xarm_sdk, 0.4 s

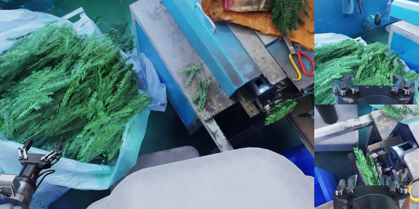R 236 -507 137, 7 31 -95, 100 -2 7, 53. L 299 324 142, 78 -22 -58, -27 -96 0, 88. Camera 113 -4 1009, 25 -5 -97, -20 -98 0
right.set_servo_cartesian([236.5, -507.0, 136.7, 175.8, -18.3, 90.1])
right.set_gripper_position(514)
left.set_servo_cartesian([299.1, 324.5, 141.9, 179.7, -54.3, -15.2])
left.set_gripper_position(850)

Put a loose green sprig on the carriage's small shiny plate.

right.set_servo_cartesian([231.4, -512.5, 177.1, 175.6, -18.3, 90.3])
right.set_gripper_position(522)
